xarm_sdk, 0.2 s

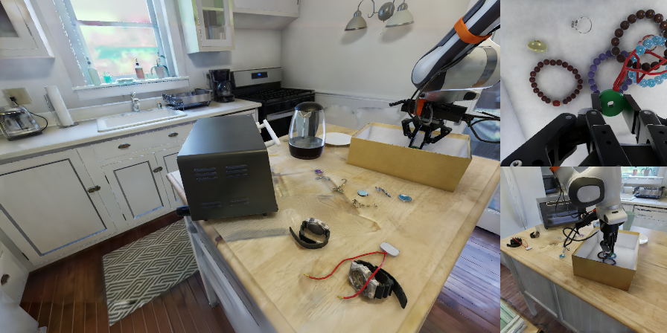R 459 -406 79, 8 -11 -99, 100 -2 8, 27. Camera 302 467 382, 71 -53 -47, -63 -78 -6
arm.set_servo_cartesian([459.4, -406.4, 78.6, 175.2, 6.1, 88.4])
arm.set_gripper_position(264)

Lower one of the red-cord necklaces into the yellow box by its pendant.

arm.set_servo_cartesian([451.6, -404.8, 69.7, 173.8, 5.3, 89.2])
arm.set_gripper_position(0)
